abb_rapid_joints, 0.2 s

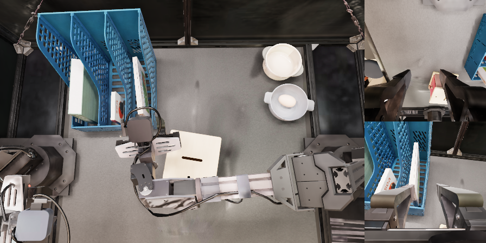R joints 5 42 -36 -58 85 93, 129 100 184, 83 11 -54, 14 -99 1, 34. L joints -44 -44 35 15 86 -44, -86 305 238, 0 -32 -95, 100 0 0, 46. Camera 15 -5 788, 17 3 -99, 0 -100 -3
T_ROB_R: MoveAbsJ [5.5,42.3,-35.7,-58.0,84.6,92.8], vmax, fine, tool0;
T_ROB_R: g_MoveTo 34.1;
T_ROB_L: MoveAbsJ [-44.3,-43.8,35.3,15.0,86.0,-43.5], vmax, fine, tool0;
T_ROB_L: g_MoveTo 45.5;

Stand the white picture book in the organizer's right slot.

T_ROB_R: MoveAbsJ [7.5,37.6,-31.6,-58.2,86.2,94.1], vmax, fine, tool0;
T_ROB_R: g_MoveTo 34.4;
T_ROB_L: g_MoveTo 44.8;
